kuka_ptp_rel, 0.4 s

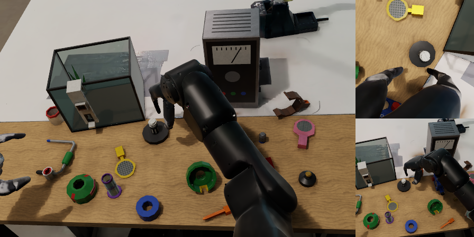R joints -60 -3 29 29 -55 1 56, 518 42 69, -12 26 -96, 81 59 5, 40, tips -19 70 181, -21 134 190, -26 87 129, -44 91 126, -64 96 121. L joints 7 15 28 -47 16 30 -41, 317 253 171, 45 -84 -30, 89 39 25, 79, tips 8 78 158, 8 178 161, 19 114 109, 36 109 105, 54 114 103. Camera 12 -189 710, 60 23 -76, 19 -97 -14

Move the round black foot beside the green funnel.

R: PTP_REL {A1 -4.00, A2 1.39, A3 2.42, A4 7.94, A5 2.26, A6 -2.13, A7 -2.64}
R: GRIP(36.8)
